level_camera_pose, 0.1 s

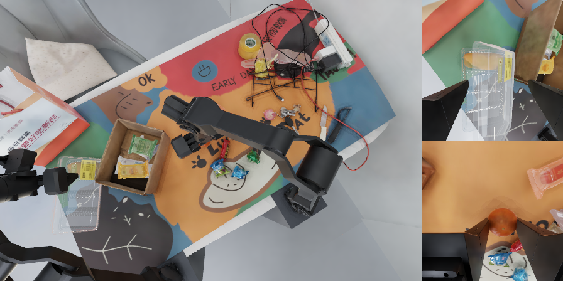R -20 712 161, 0 100 -1, 87 1 50, 35. L -407 632 39, 29 92 24, 95 -31 4, 86. Camera 751, 0 98 22, 100 0 0
R495678290500600499587501550035 L398658260529592524595469504086

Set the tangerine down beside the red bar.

R495681290500600500587500550033
